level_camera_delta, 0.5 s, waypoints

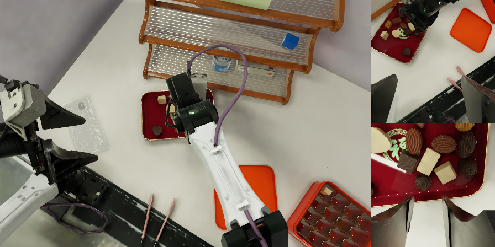R 16 696 192, 2 93 37, 100 -1 -5, 37. L -193 442 96, 84 44 32, 46 -24 -86, 86. Camera 761, 0 96 27, 100 0 0

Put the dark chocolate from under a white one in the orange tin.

R489497505504498502501 L500500500500500500500
